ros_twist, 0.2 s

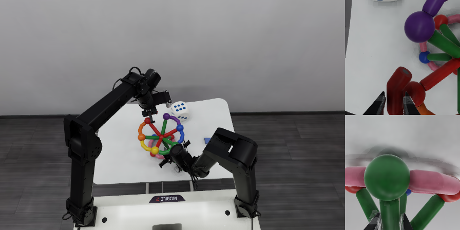R 283 -13 59, 69 43 -58, -58 81 -9, 17. L 395 54 198, 19 -9 -98, -96 -23 -16, 16. Camera -101 -23 925, 54 -2 -84, -5 -100 -1

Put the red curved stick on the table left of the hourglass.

right_twist: {linear: {x: 0.000, y: 0.000, z: 0.000}, angular: {x: 0.00, y: 0.00, z: 0.00}}
right_gripper: {position: 0.000}
left_twist: {linear: {x: -0.129, y: 0.161, z: 0.016}, angular: {x: -0.04, y: 0.10, z: 0.61}}
left_gripper: {position: 0.000}
